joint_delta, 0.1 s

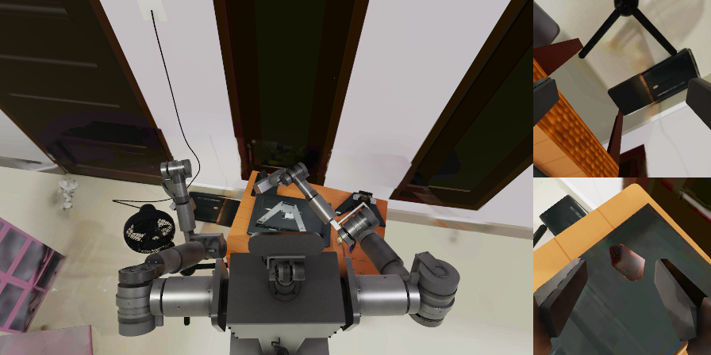R joints 153 -106 -128 -38 27 62 1, 634 72 50, 47 34 -81, 57 -82 -1, 44. L joints -121 -107 87 -104 21 134 -128, 458 411 117, -1 -1 -100, 68 73 -2, 80. Camera -198 27 1380, 54 2 -84, 0 -100 -2

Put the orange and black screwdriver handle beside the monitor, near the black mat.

R496509501465497526510502
